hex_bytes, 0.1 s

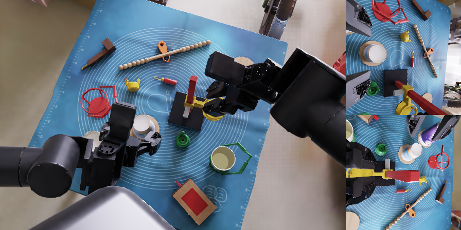R 95 779 263, -46 88 13, 26 0 97, 16. L -96 819 198, 16 81 56, 96 -1 -27, 74. Camera 941, 0 96 28, 100 0 0

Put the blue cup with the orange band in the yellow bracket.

800800800800800800CC47E780488E800800800192
